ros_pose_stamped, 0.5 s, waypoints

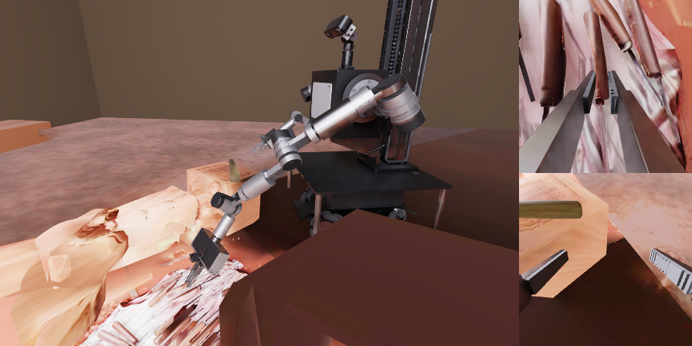R 317 -399 294, 79 0 -62, 0 -100 0, 92. L 603 268 20, 56 21 -80, 46 -88 9, 13. Camera 436 1045 702, -10 -93 -34, -99 10 0
right_pose: {position: {x: 0.3166, y: -0.3992, z: 0.2941}, orientation: {x: -0.899, y: 0.002, z: -0.438, w: 0.001}}
right_gripper: {position: 0.0920}
left_pose: {position: {x: 0.6034, y: 0.2678, z: 0.0198}, orientation: {x: -0.919, y: -0.242, z: -0.311, w: 0.031}}
left_gripper: {position: 0.0131}

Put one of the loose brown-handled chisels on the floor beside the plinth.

right_pose: {position: {x: 0.3166, y: -0.3991, z: 0.2941}, orientation: {x: -0.899, y: 0.003, z: -0.438, w: 0.001}}
left_pose: {position: {x: 0.5764, y: 0.2884, z: 0.0824}, orientation: {x: -0.919, y: -0.240, z: -0.311, w: 0.032}}
left_gripper: {position: 0.0000}
